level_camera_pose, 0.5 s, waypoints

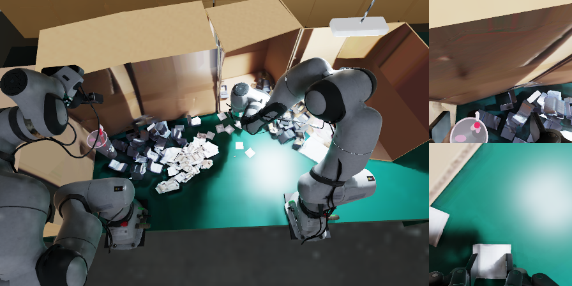R 123 1142 675, 8 99 12, 83 0 -56, 35. L -488 762 550, 0 88 47, 100 -4 7, 89. Camera 1156, -1 90 44, 100 1 0
R531785419508599512583500444035 L378691387500588547600496507089

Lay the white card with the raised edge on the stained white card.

R530777404504599513595500470025
